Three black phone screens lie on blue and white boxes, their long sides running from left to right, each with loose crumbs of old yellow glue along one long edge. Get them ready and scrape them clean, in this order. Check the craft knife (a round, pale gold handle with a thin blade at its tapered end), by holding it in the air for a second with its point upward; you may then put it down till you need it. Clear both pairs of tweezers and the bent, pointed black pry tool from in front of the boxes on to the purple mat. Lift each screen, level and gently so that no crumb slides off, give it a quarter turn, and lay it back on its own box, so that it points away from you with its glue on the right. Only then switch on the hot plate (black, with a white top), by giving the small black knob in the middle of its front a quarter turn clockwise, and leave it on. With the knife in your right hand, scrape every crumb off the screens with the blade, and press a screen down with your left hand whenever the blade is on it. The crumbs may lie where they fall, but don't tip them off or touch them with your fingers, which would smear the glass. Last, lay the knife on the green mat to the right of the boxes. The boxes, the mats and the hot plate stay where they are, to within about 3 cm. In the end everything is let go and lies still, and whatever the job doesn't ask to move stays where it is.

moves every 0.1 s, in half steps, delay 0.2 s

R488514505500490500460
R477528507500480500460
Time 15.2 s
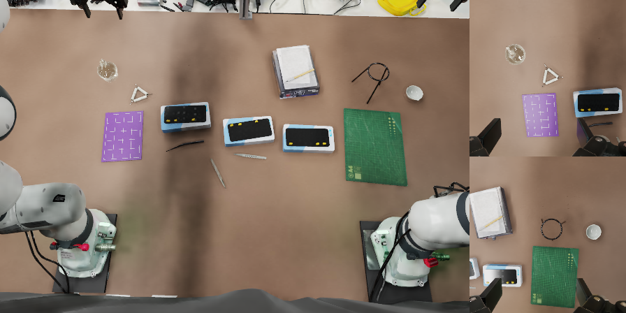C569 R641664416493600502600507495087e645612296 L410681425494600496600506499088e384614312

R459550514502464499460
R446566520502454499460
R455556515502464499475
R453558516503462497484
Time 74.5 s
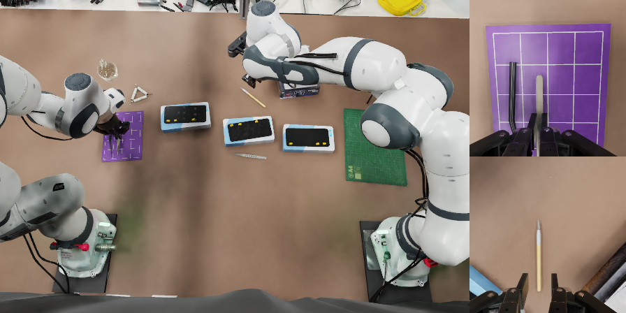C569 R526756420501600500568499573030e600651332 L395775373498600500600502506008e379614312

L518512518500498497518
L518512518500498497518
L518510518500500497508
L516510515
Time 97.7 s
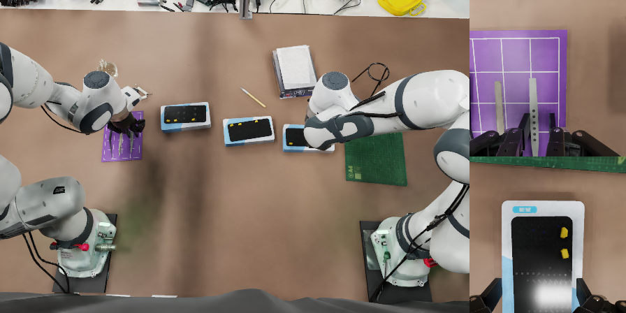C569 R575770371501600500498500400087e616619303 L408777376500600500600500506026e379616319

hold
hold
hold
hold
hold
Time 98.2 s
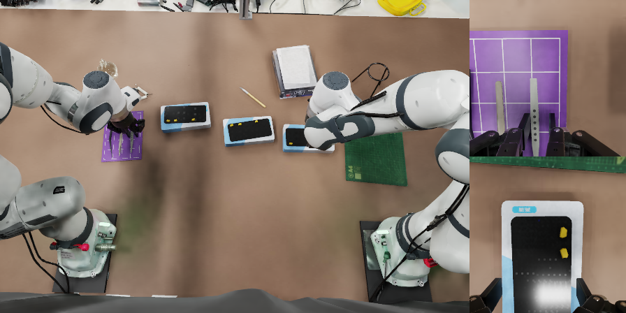C569 R575770370501600500497500400087e616619303 L408777376500600500600500506026e379616319

R500506500
R500512500
R500514500
R498520501
R497524503
R495522504
R494524505
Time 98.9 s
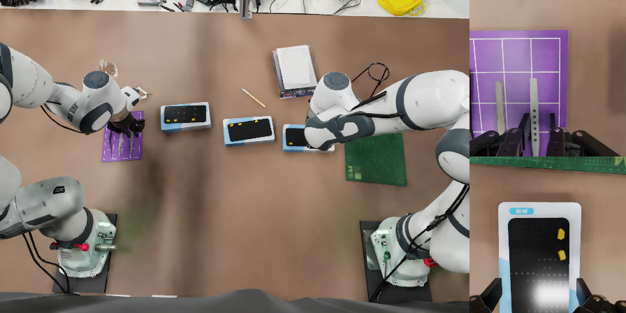C569 R575771370500600499497499400087e616619303 L408777376500600500600500506026e379616319

R494526508
R495528510
R496530511
R496532511
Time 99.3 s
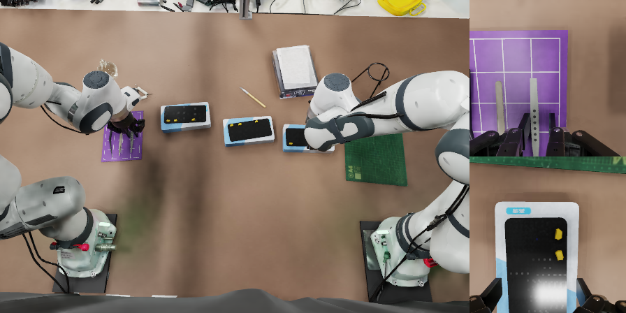C569 R575771369500600498497498400087e616619303 L408777376500600500600500506026e379616319

R498534513
R496534514
R496536514
R496536514
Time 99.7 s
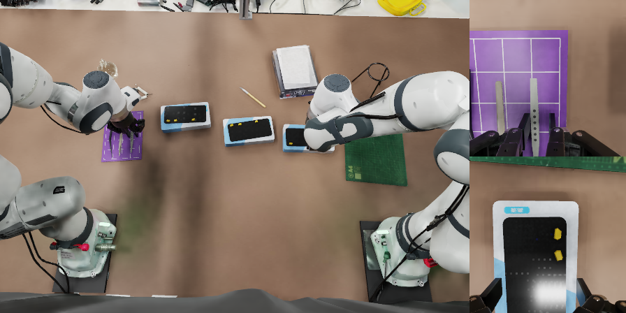C569 R575772369500600499497499400087e616619303 L408777376500600500600500507026e379616319

R496536514
R497534515
R497534515
R499534517
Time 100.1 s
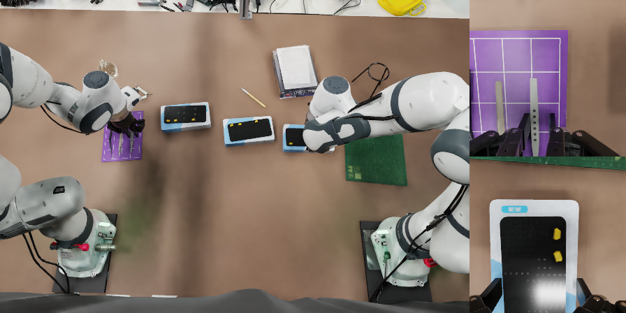C569 R575774368500600499497499400087e615620304 L408777376500600500600500507026e379616319

R499534517
R499536517
R499536517
R499540517
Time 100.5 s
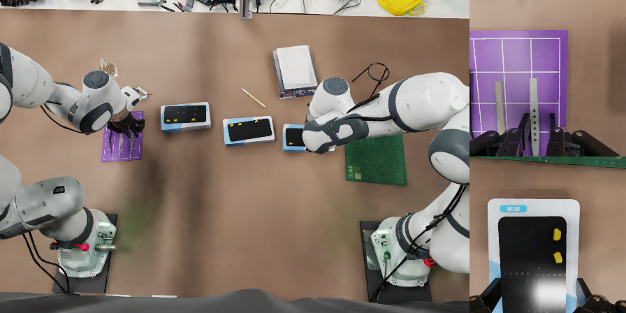C569 R575774368500600499497499400087e614620304 L408777376500600500600500507026e379616319

R500542516
R500544516
R500500500500500500500
hold
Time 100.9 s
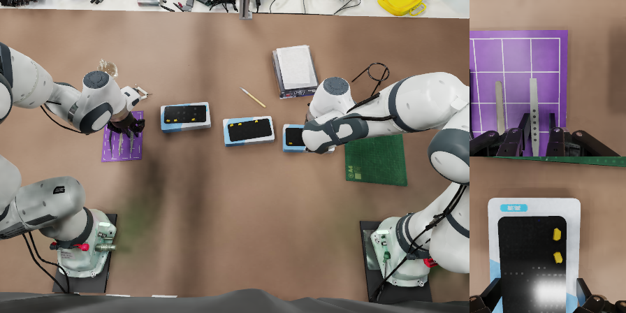C569 R575774369499600499497499400087e614620304 L408777376500600500600500506026e379616319

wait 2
R500490500
R500482500
R500474500
R503468500
R506476500
R508484501
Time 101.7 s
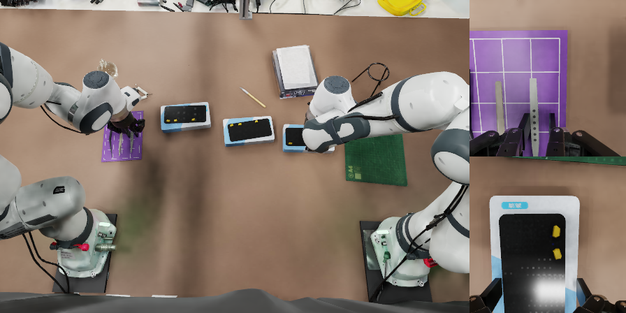C569 R574772369498600499497499400087e615620303 L408777376500600500600500506026e379616319

R508492501
R508498501
R508500503
R508500503
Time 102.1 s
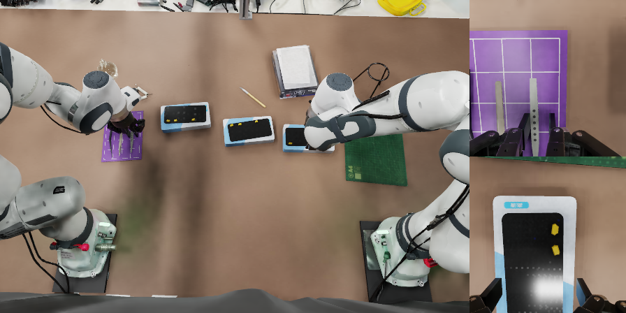C569 R574770368497600498497498400087e618618302 L408777376500600500600500506026e379616319

R505500503
hold
hold
hold
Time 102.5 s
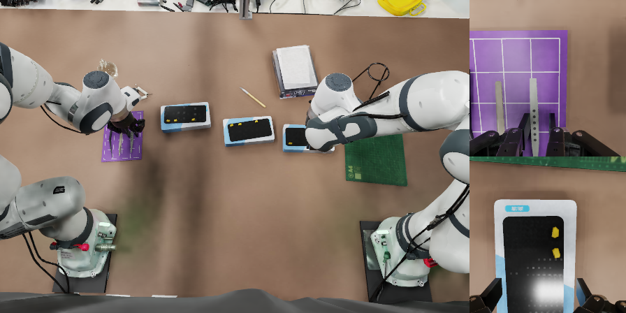C569 R575770369499600499497499400087e618618302 L408777376500600500600500506026e379616319

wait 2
R498504504
R498510507
R498512507
R496516511
R496522514502498499500
R497524515
R496528517
R497532518
R497534518
R496536520
R493536519
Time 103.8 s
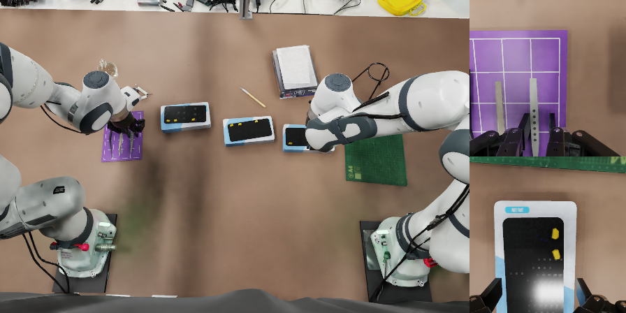C569 R575770368499600499497499400087e617618302 L408777376500600500600500506026e379616319

R493534519
R490534519
R490534519
R490534519
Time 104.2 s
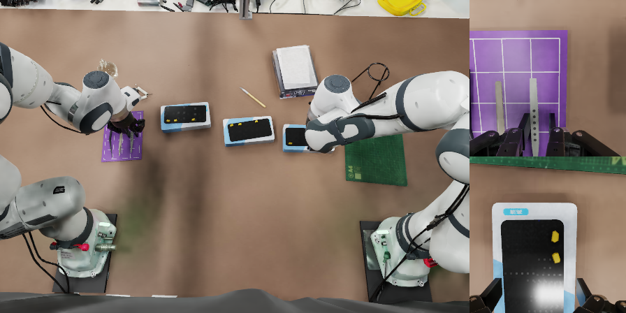C569 R576772368500600499497499400087e616619303 L408777376500600500600500506026e379616319

R491536521
R490536522
R490536522
R488536520
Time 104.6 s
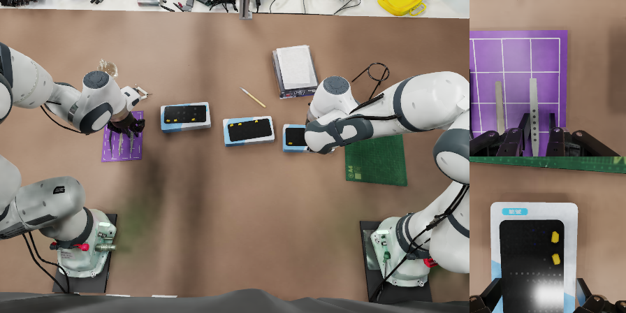C569 R576773368501600499498499400087e616619303 L408777376500600500600500506026e379616319

R488536520
R490536519
R490536519
R490536519
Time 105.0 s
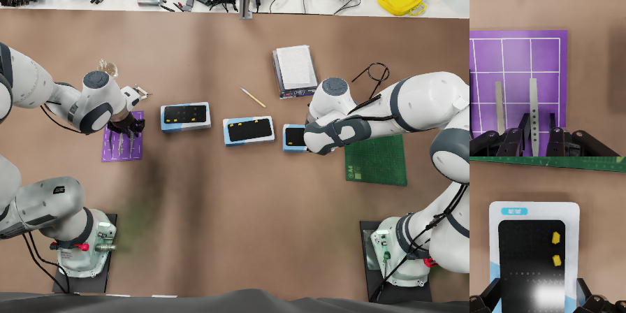C569 R576774368501600500498500400087e615620304 L408777376500600500600500506026e379616319

R490538519
R491540518
R491544518
R491546518
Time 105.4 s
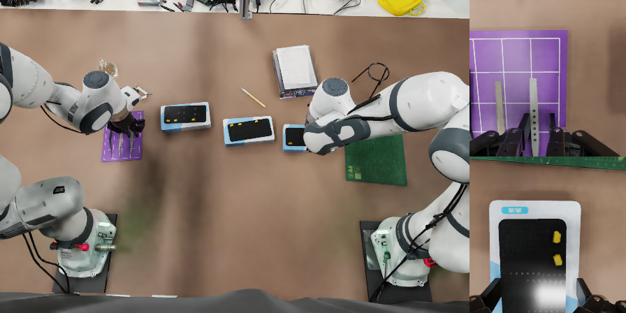C569 R575774369500600500498500400087e614620304 L408777376500600500600500506026e379616319

R493548516
R493550516
R500500500
hold
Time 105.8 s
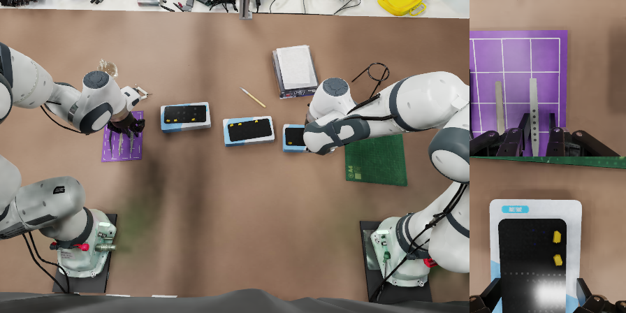C569 R575774369500600500498500400087e614620304 L408777376500600500600500506026e379616319

hold
hold
hold
hold
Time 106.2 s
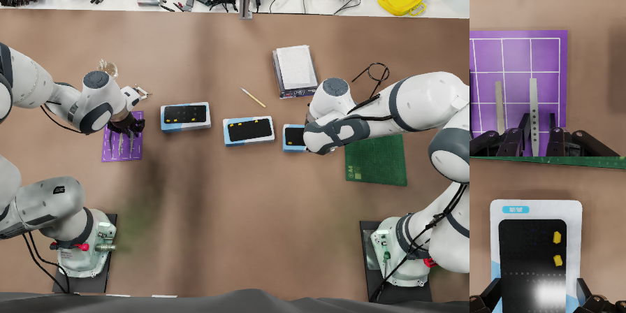C569 R575774369500600500498500400087e614620304 L408777376500600500600500506026e379616319

R500492500
R497482500
R497474500
R497468500
R498474501
R501484502
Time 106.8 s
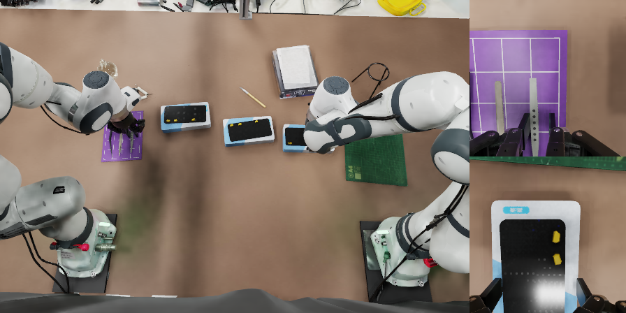C569 R575773369500600499498499400087e615620303 L408777376500600500600500506026e379616319

R503494500
R504500499
R504502499
R504502499
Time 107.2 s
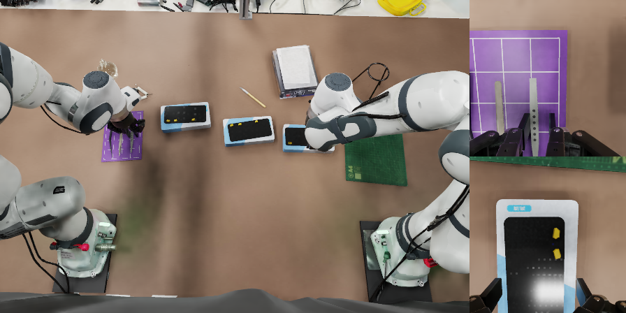C569 R575770369499600499498499400087e617618302 L408777376500600500600500506026e379616319

hold
hold
hold
hold
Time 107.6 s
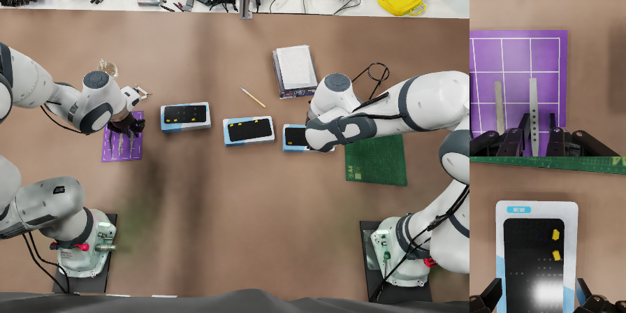C569 R575770369500600499498499400087e617618302 L408777376500600500600500506026e379616319

hold
R497504505
R497508508
R495510510
R495514512
R493520516
R493522516
R491526518
R491530518
R491534518
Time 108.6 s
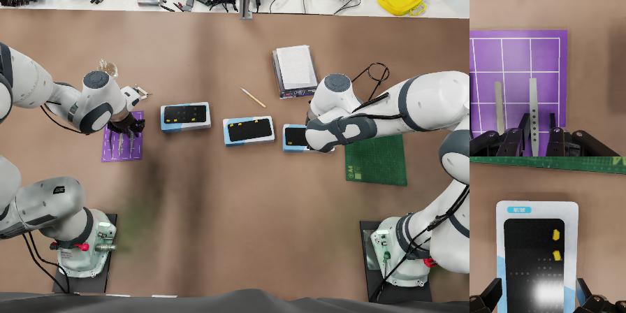C569 R575770369500600500498500400087e617618302 L408777376500600500600500506026e379616319

R491534518
R491534518
R490534516
R490534516
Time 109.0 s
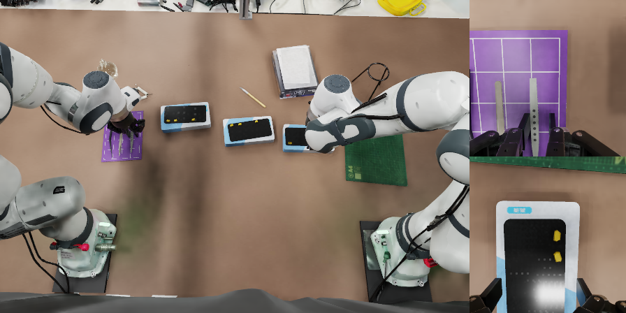C569 R575771369500600500498500400087e616619303 L408777376500600500600500507026e379616319

R489534518
R489534518
R489534518
R487534516
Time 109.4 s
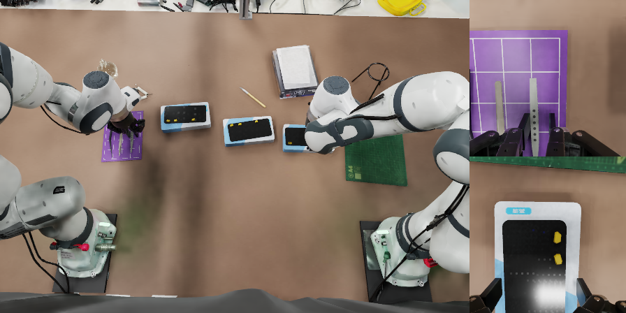C569 R576772369501600500498500400087e616619303 L408777376500600500600500507026e379616319

R486534517
R486534517
R486534517
R487534519
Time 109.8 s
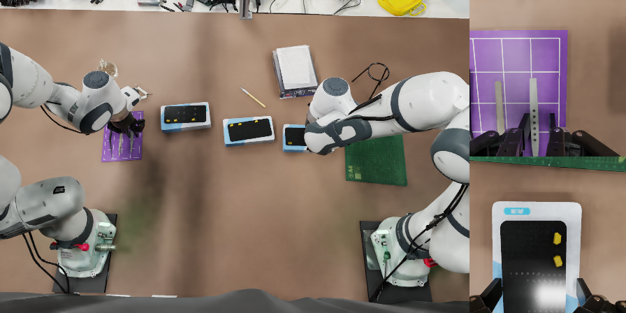C569 R576774369501600501498501400087e615620304 L408777376500600500600500507026e379616319

R487534519
R487534519
R489536518
R489540518
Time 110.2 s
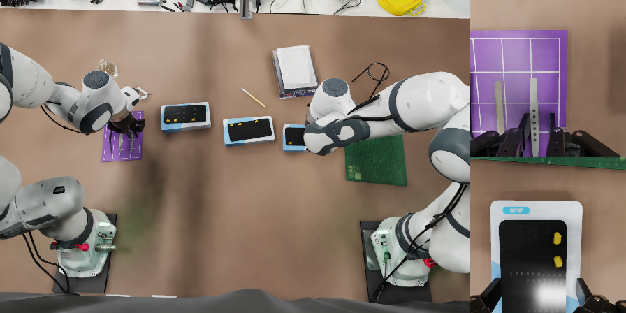C569 R575774369500600501498501400087e614620304 L408777376500600500600500507026e379616319

R489542518
R490544516
R500500500500500500500
hold
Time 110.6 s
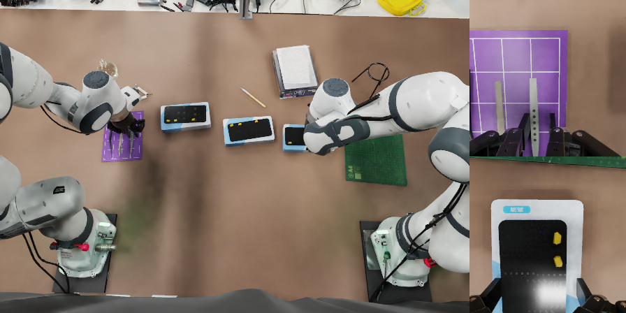C569 R575775369500600501498501400087e614620304 L408777376500600500600500507026e379616319

hold
hold
hold
hold
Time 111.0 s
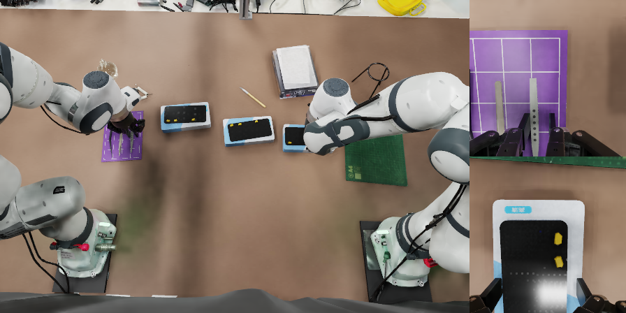C569 R575774370500600501498501400087e614620304 L408777376500600500600500507026e379616319

hold
hold
R499500498498500501495
R499498498498500501495
R499496498498500501490
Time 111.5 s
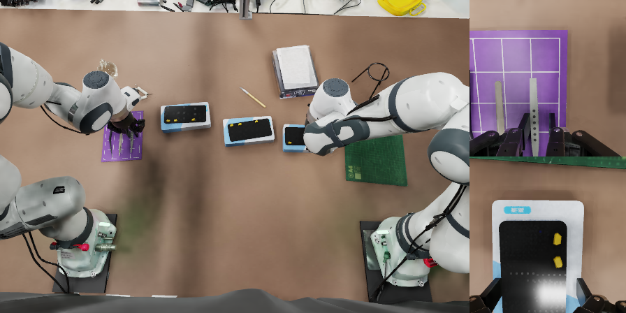C569 R575774369500600501498501400087e614620304 L408777376500600500600500507026e379616319

R499498496498500501495
R499500498498500501484
R499502496499500498488
R499502496499500498489
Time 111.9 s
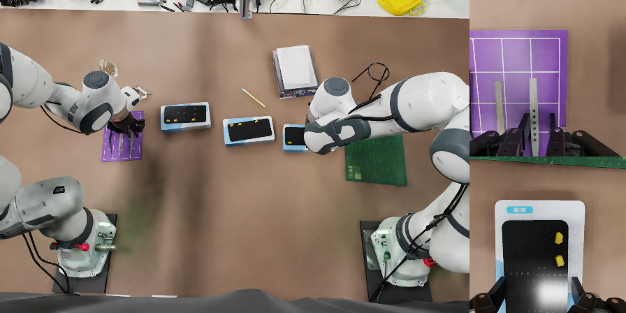C569 R575774370500600502498502400077e615620304 L408777376500600500600500507026e379616319

R500500500500500500500
R500500500
hold
hold
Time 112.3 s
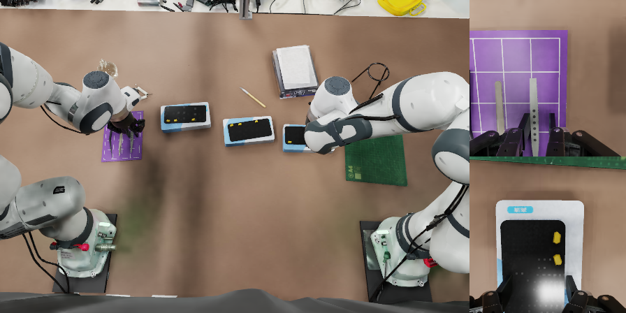C569 R575773370499600502497502400066e615620303 L408777376500600500600500507026e379616319

R500498503500500500522
R500498503500500500522
R500498503500500500521
R500498503500500500508
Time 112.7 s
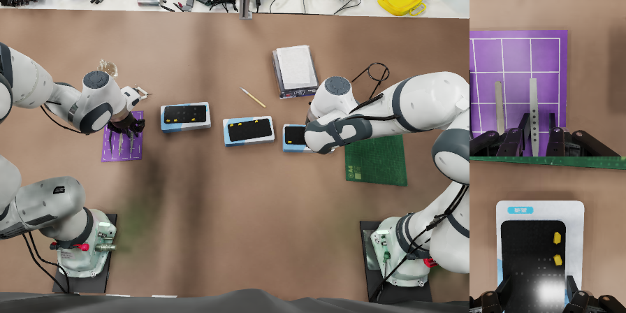C569 R575773370499600502497502400079e615620303 L408777376500600500600500507026e379616319

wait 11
R498492501
R498482501
R500474500
R500468500
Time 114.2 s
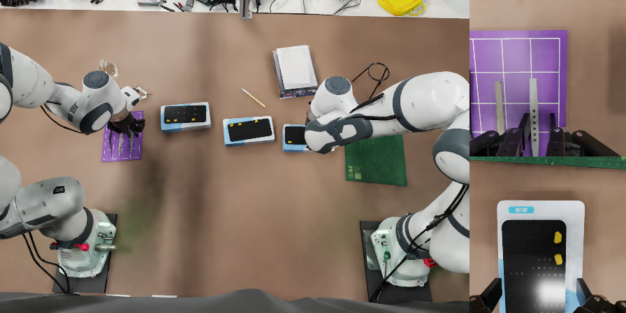C569 R575772370499600502497502400087e616619303 L408777376500600500600500507026e379616319

R499476498
R499486496
R498496494
R499502493
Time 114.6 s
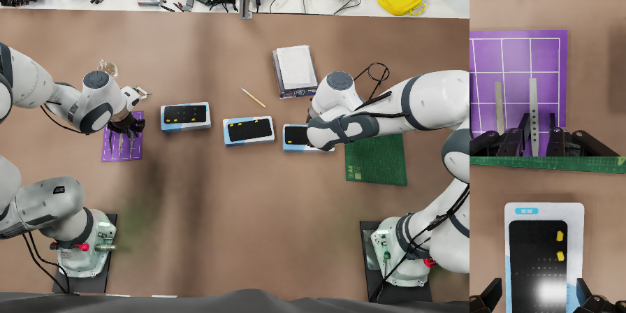C569 R575768371499600501497501400087e618618302 L408777376500600500600500506026e379616319

R499502493
R499502493
R500502494
R502502496
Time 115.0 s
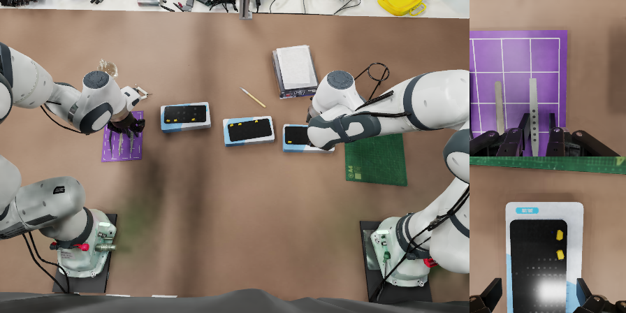C569 R575768371499600501497501400087e619618302 L408777376500600500600500506026e379616319

R503502497
R503502497
hold
hold
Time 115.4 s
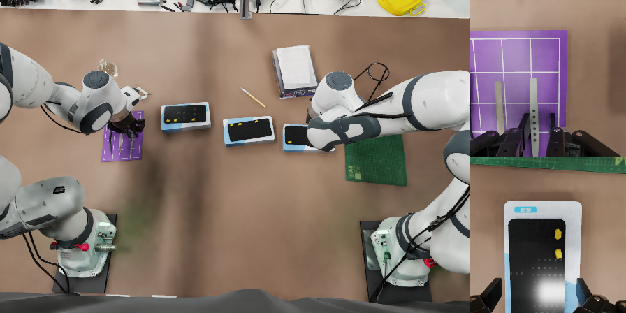C569 R575768370499600501497501400087e619618301 L408777376500600500600500506026e379616319

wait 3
R497502505
R493504511
R492506512500500500500
R490510516497500500500
R487514519
R488516520
R488524520
R489530518
R490534516
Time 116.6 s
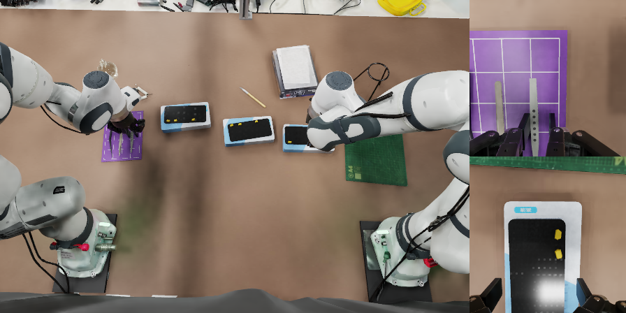C569 R575768371499600501497501400087e619618301 L408777376500600500600500506026e379616319

R490538516
R489540518
R487536519
R486532520
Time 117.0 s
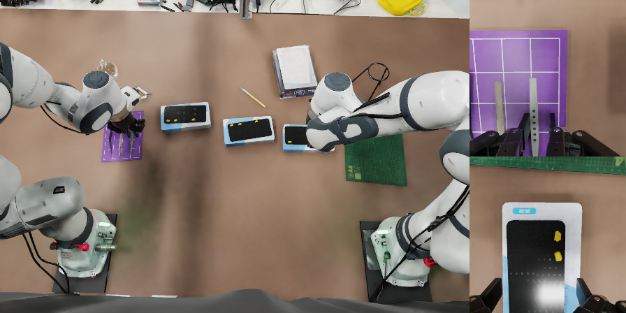C569 R575769370500600501497501400087e617618302 L408777376500600500600500506026e379616319

R486530520
R486530520
R486530520
R487532522
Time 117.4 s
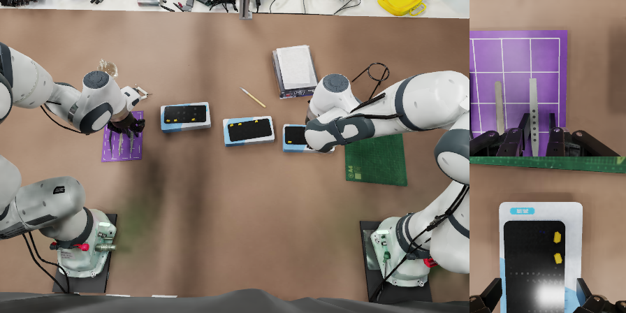C569 R575771370501600501497501400087e616619303 L408777376500600500600500506026e379616319

R487532522
R487532522
R487532519
R487532519
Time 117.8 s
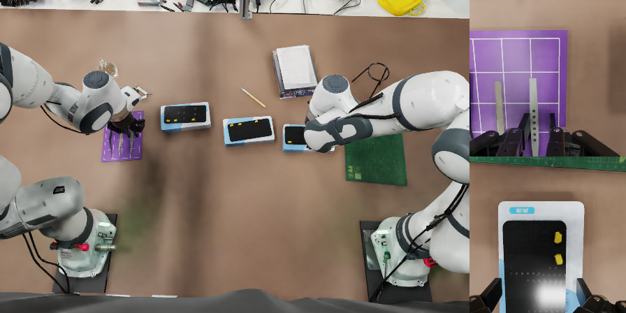C569 R575772370501600501497501400087e615620304 L408777376500600500600500506026e379616319

R487532519
R487532519
R487532519
R487532519
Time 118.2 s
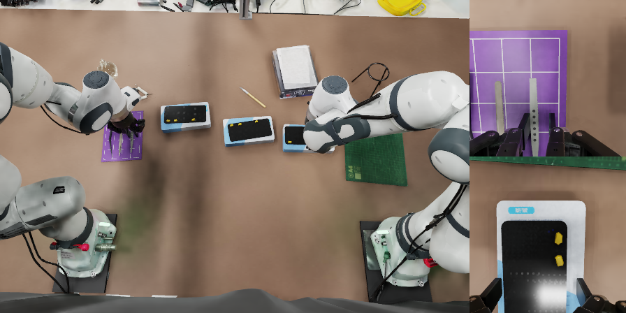C569 R575774370501600501497501400087e614620304 L408777376500600500600500506026e379616319

R487534519
R487534519
R487534519
R487536519
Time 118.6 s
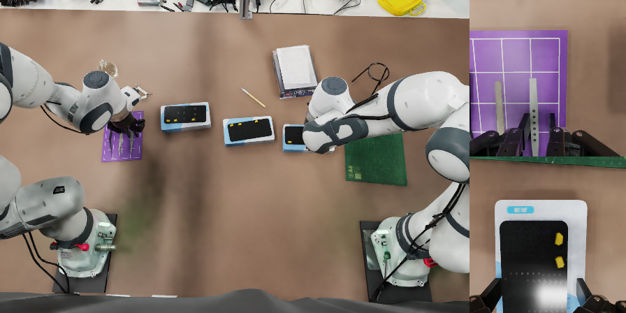C569 R575775370501600501497501400088e613621305 L408777376500600500600500506026e379616319

R487538519
R487540519
R487544519
R487546519
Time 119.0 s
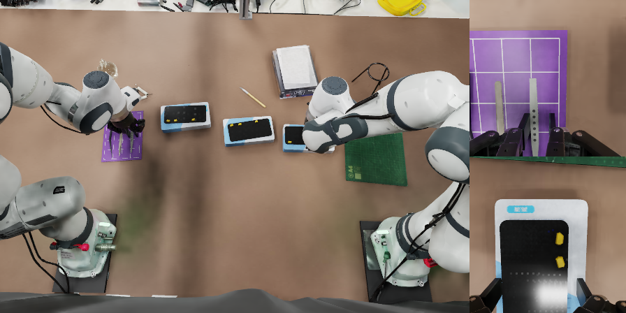C569 R575775370500600500497500400088e614621305 L408777376500600500600500506026e379616319

R500500500
hold
hold
hold
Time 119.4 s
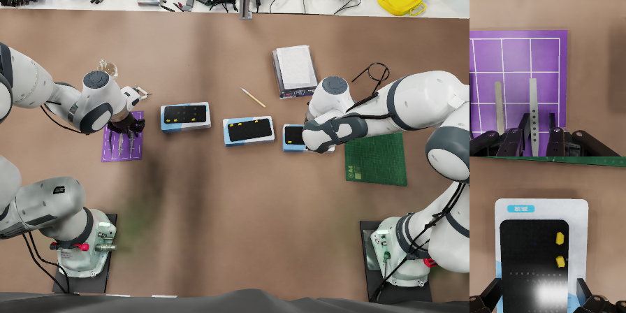C569 R575775371500600500497500400088e614621305 L408777376500600500600500506026e379616319

hold
hold
R499500498500500500494
R499498498500500500494
R499496498500500500490
